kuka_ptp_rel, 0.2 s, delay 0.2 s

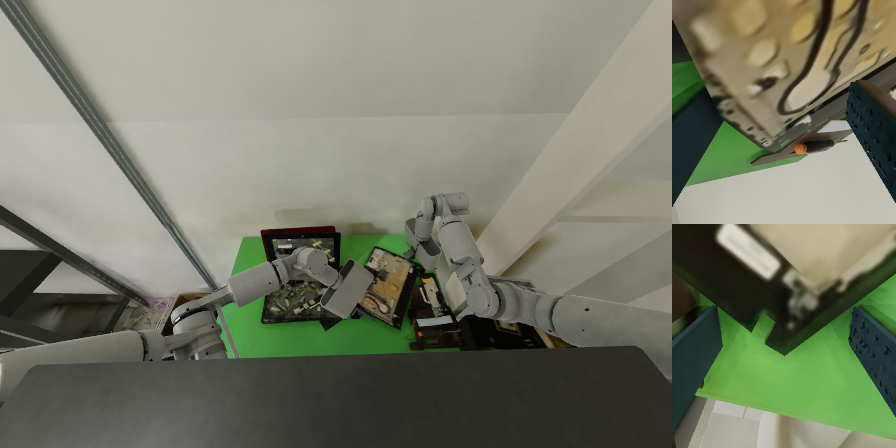R joints -54 99 98 -55 -22 89 -108, 515 -309 18, 2 -16 -99, 96 28 -2, 58. L joints -118 -113 145 -46 -53 54 -76, 346 -129 30, -18 -70 -69, 66 -61 44, 56. Torso joints 265. Base. Camera 60 0 772, 66 -1 -75, -3 -100 -1

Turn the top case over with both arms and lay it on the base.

R: PTP_REL {A1 0.01, A2 -0.01, A3 0.00, A4 0.00, A5 -0.01, A6 -0.05, A7 0.00}
R: GRIP(56.1)
L: PTP_REL {A1 1.94, A2 2.35, A3 -0.11, A4 -4.96, A5 -0.39, A6 -0.92, A7 2.31}
L: GRIP(56.4)
